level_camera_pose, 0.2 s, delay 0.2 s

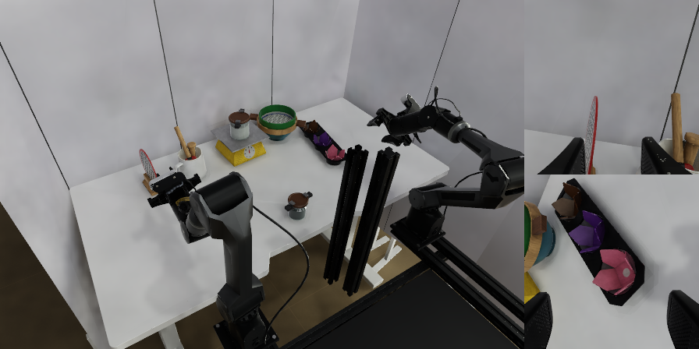R 370 665 976, -39 64 66, 71 67 -23, 65. L -265 668 767, -50 -2 87, 85 -20 49, 30. Camera 848, 0 66 75, 100 0 0
R592666494461564566571567477065 L434667442450498587585480549030

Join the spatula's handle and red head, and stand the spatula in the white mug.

L433667441450499587585480549031
